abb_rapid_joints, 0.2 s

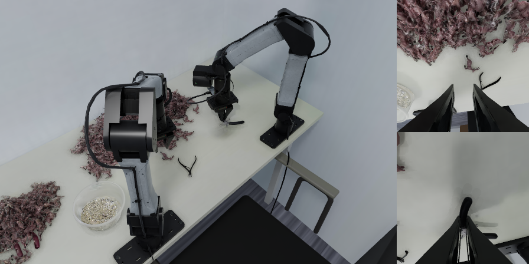R joints 34 90 50 -53 0 55, 193 -181 24, -6 -3 -100, -37 -93 5, 12. L joints -44 96 69 -66 1 -28, 197 112 76, -5 2 -100, -28 -96 -1, 34. Camera -336 447 787, 50 -48 -72, -69 -73 0
T_ROB_R: MoveAbsJ [33.5,90.3,50.2,-53.5,-0.4,55.3], vmax, fine, tool0;
T_ROB_R: g_MoveTo 12.0;
T_ROB_L: MoveAbsJ [-44.0,95.9,68.8,-66.1,1.3,-28.1], vmax, fine, tool0;
T_ROB_L: g_MoveTo 34.2;

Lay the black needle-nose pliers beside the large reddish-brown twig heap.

T_ROB_R: MoveAbsJ [33.0,90.2,49.8,-50.4,0.1,54.3], vmax, fine, tool0;
T_ROB_R: g_MoveTo 0.3;
T_ROB_L: MoveAbsJ [-45.3,97.1,69.2,-62.3,0.2,-30.4], vmax, fine, tool0;
T_ROB_L: g_MoveTo 35.5;
